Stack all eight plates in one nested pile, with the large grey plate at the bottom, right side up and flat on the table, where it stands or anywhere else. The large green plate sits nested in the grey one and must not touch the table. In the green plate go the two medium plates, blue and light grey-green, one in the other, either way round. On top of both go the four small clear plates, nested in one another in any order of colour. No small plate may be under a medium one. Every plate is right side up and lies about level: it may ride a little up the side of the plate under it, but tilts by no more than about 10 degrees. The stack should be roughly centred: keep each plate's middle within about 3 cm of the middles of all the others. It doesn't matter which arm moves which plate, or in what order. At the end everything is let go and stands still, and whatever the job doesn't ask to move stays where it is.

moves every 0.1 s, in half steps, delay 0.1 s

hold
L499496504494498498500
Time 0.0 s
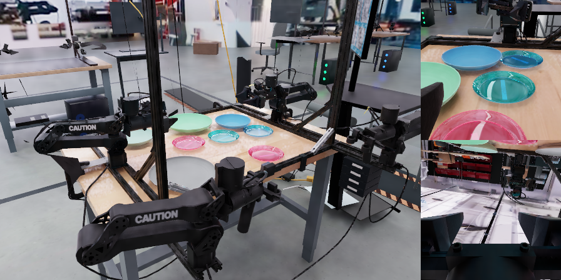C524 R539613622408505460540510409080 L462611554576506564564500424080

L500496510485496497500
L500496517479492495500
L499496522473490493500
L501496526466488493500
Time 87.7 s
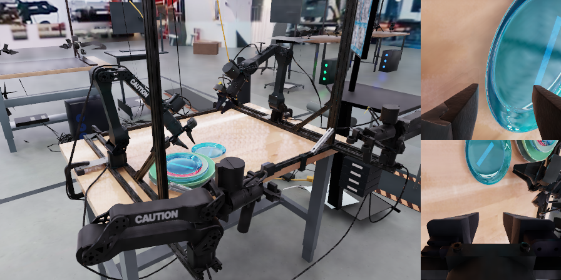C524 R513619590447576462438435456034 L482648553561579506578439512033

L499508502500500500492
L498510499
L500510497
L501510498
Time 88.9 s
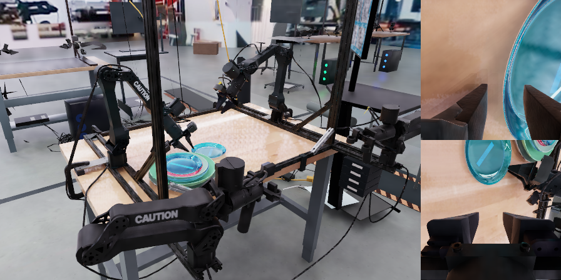C524 R513619590447576462438435456034 L482653553560579506579439512023

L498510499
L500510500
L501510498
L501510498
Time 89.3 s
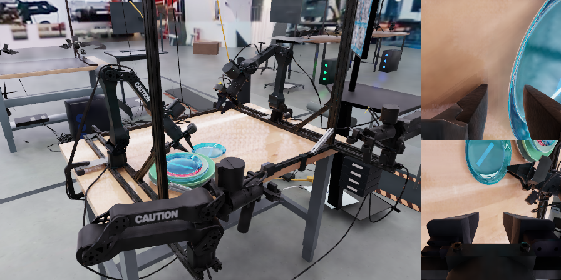C524 R513619590447576462438435456034 L482654553561579506578439512023

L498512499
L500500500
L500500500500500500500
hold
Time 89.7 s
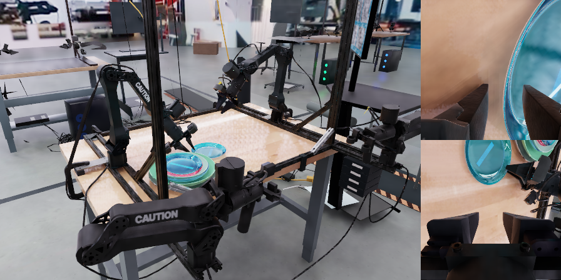C524 R513619590447576462438435456034 L483654554562578506578438512022

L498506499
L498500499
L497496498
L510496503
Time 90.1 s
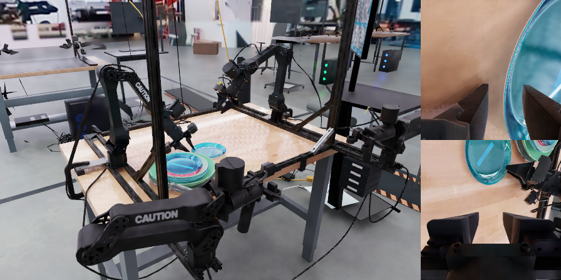C524 R513619590447576462438435456034 L483654554562578506578438512022

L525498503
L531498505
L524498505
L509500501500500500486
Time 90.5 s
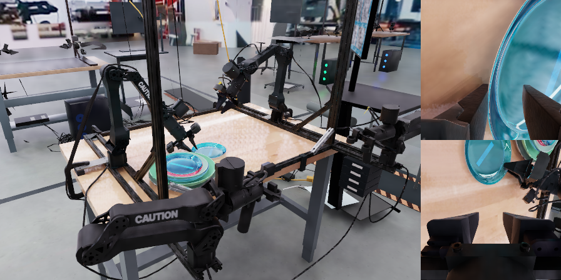C524 R513619590447576462438435456034 L487654554561579506578438512022

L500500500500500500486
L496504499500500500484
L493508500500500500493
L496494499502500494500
